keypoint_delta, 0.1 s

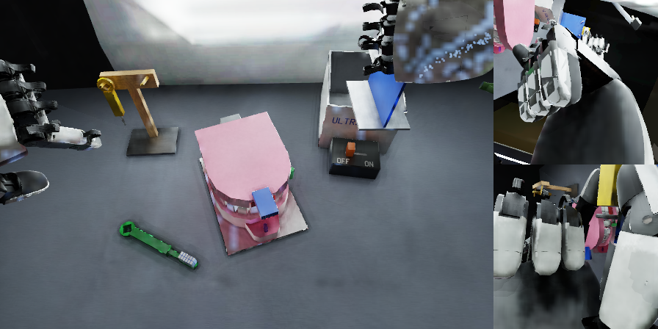R 188 227 365, 2 77 63, 100 0 -3, 14, tips 39 91 67, 40 53 73, 25 72 4, 39 72 -9, 54 69 -26. L -232 279 219, 40 92 -1, 86 -37 35, 62, tips 26 -112 72, 31 -28 75, 17 -69 6, 32 -69 -7, 46 -70 -20. Camera 485, -4 81 59, 100 5 0

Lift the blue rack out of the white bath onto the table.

R507502470516498502489498502 L500500500497502498504498501t500500500i500500500
